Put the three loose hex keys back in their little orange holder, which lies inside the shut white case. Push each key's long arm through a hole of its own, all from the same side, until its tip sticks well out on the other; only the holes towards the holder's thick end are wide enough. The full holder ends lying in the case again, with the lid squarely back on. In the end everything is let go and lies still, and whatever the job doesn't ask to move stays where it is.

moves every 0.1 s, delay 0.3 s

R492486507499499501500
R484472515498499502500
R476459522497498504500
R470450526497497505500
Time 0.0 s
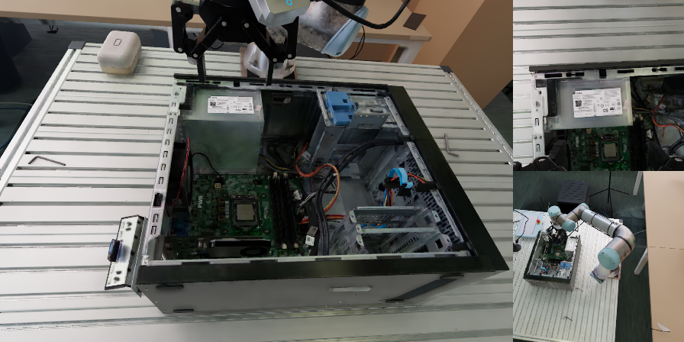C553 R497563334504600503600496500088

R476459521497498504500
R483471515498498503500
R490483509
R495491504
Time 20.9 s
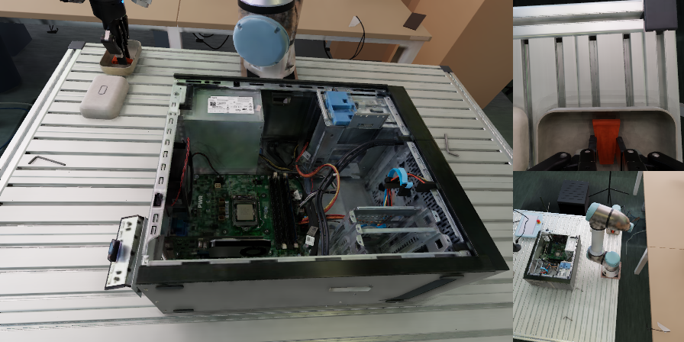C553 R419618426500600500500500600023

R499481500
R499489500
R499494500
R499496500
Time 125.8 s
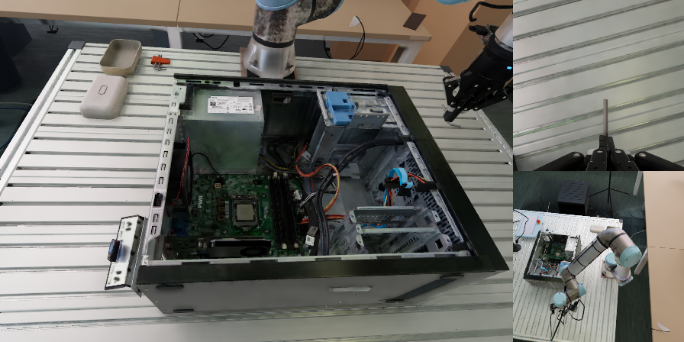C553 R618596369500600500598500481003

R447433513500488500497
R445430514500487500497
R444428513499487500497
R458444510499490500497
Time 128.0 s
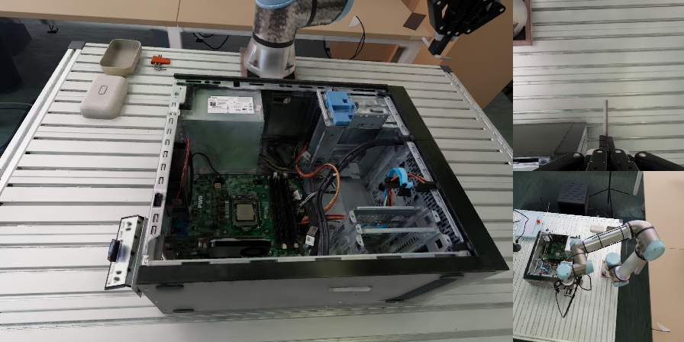C553 R588562372500600500600500502003

R407500447500506500497
R395501450500506500497
R383501456500507500497
R374501464500507500497
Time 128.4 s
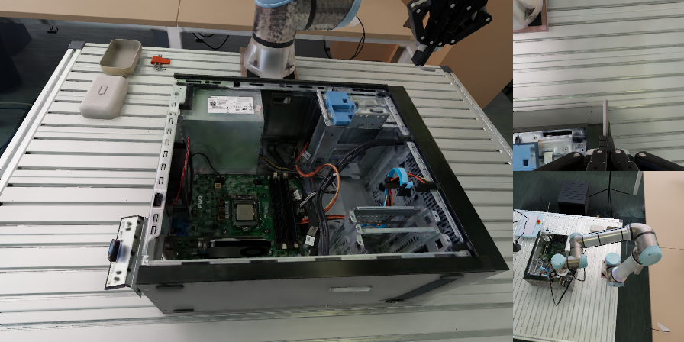C553 R574562360500600499600500498003

R401501476500506500497
R396501485501506500497
R390501494501506500497
R377501504501507500497
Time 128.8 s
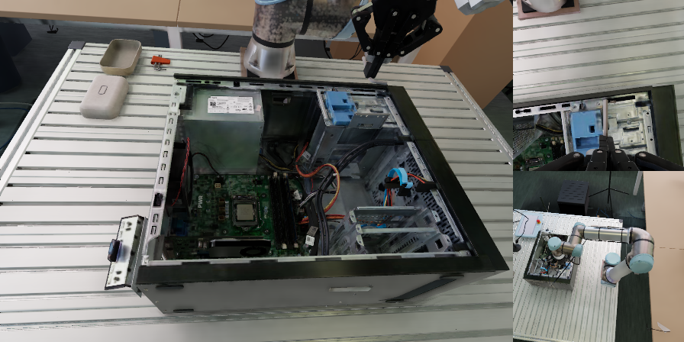C553 R547562348500600499600500492003

R368501515501508500497
R397501516500506500497
R398501526500506500497
R399501535500506500497
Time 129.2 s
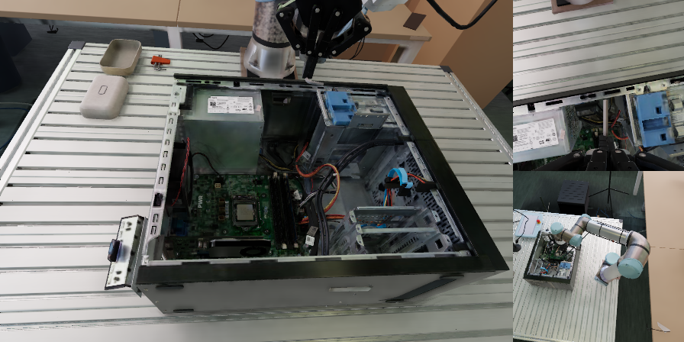C553 R521562344500600499599500487003

R395501546500507500497
R394501556501507500497
R400501564501507500497
R409501569501507500497
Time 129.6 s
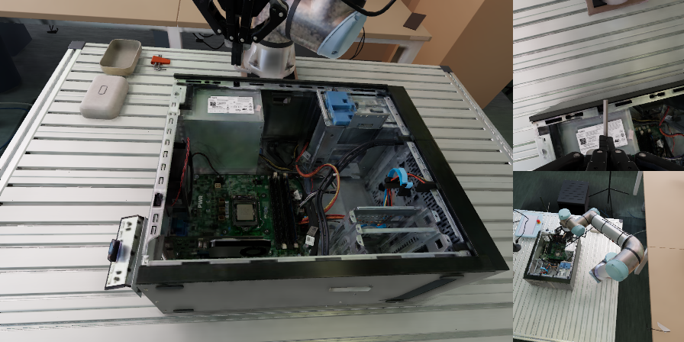C553 R494562349500600499598500482003

R420501570501506500497
R432501568500505500497
R444501563500505500497
R456501556500504499497
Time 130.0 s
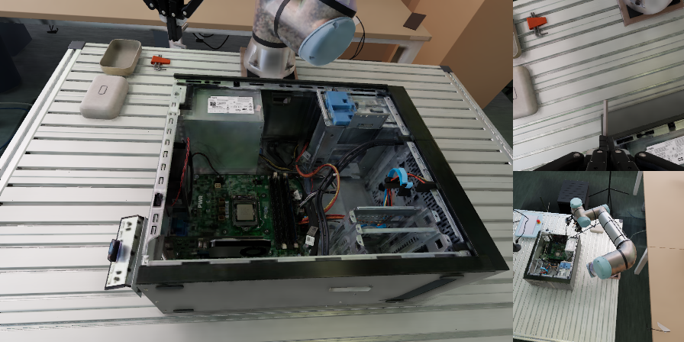C553 R469562363499600500597501476003

R467501546500503499497
R478501534
R487501522
R494501512
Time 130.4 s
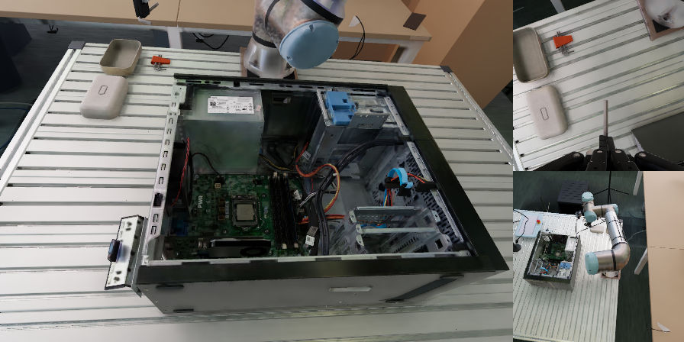C553 R454562378499600500596501472003

R498501506
R500501503
R501501501
hold
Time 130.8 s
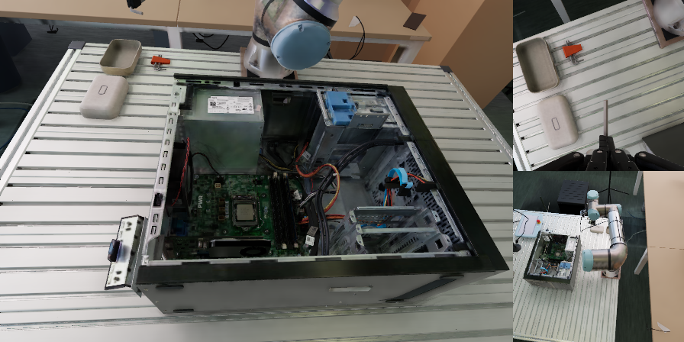C553 R449562385499600500596501470003

hold
hold
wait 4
R497505501
R489517506500498500497
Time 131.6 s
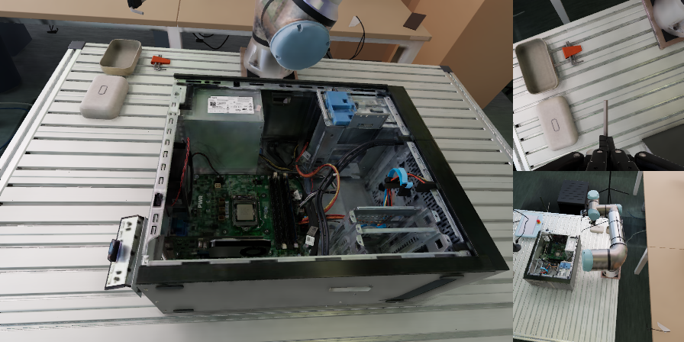C553 R449562385500600500596500470003

R478536513500495500497
R468557522500491500497
R463577531500487500497
R463592540500484500497
R468601547500483500497
R477603552500482500497
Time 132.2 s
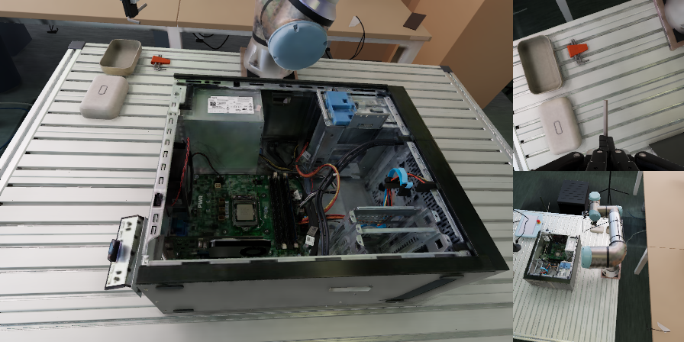C553 R445569388500600500597500474003

R488599552500482500497
R497589548500484500497
R504574541500486500497
R506554530500489500497
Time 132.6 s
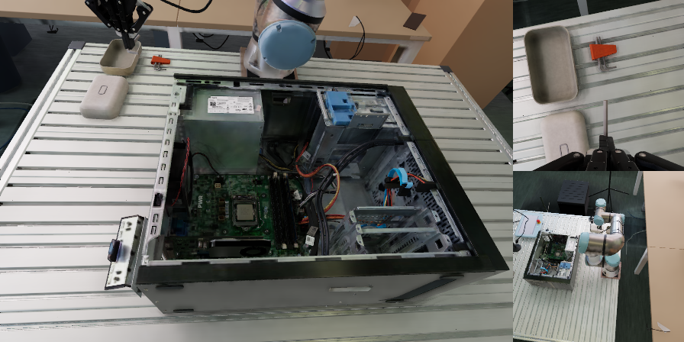C553 R437592398500600500599500488003

R506535520500493500497
R504520511500496500497
R502510506
R501505503
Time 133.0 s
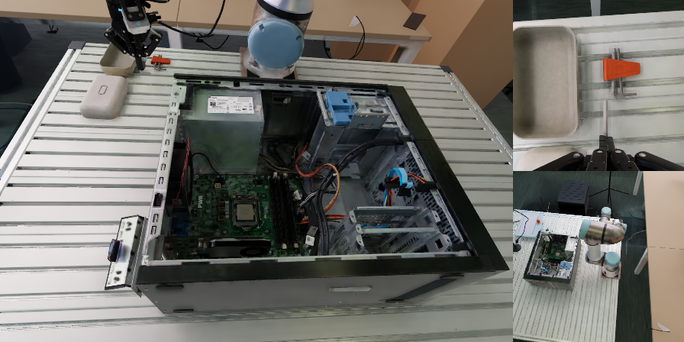C553 R437611408500600500600500500003

R500502502
hold
hold
hold
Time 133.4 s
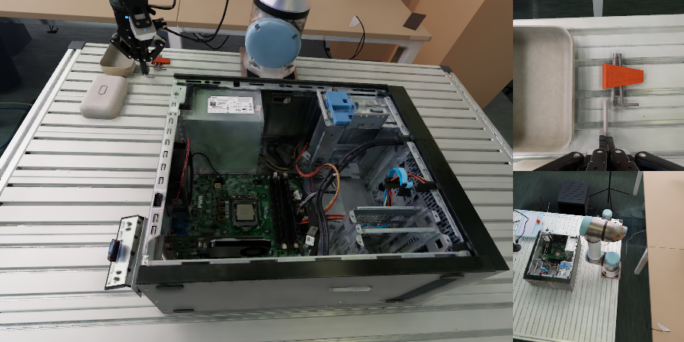C553 R437615410500600500600500502003

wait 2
R501504502
R501507504
R502510506
R502511506
R502509508
R501506509
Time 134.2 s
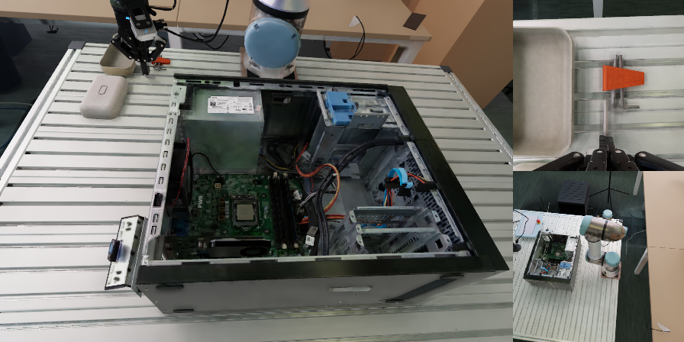C553 R437616411500600500600500502003

R501503508
R500501507
R500500505
R500500504
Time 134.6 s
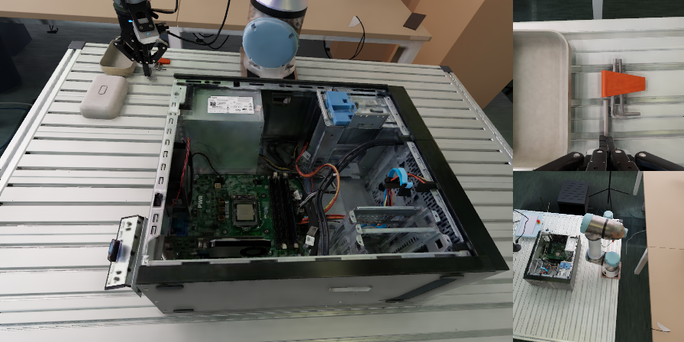C553 R438618413500600500600500502003

R499500503
R499500502
R499500502
R500500502
